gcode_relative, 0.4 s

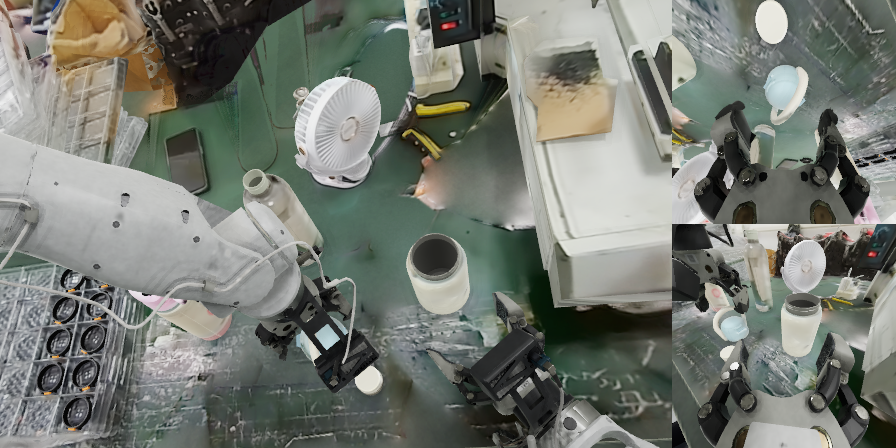R 340 -166 113, 70 71 -4, 71 -70 0, 100. L 328 36 87, 1 0 -100, -71 70 -1, 92. Camera 147 -205 759, 43 29 -85, 14 -96 -26

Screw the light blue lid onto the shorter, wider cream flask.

T1 G91 G1 X17.8 Y3.4 Z-32.0 A0.2 B0.1 C-8.3 S100.3
T2 G91 G1 X-0.4 Y0.3 Z-33.9 A0.0 B0.2 C0.0 S92.4
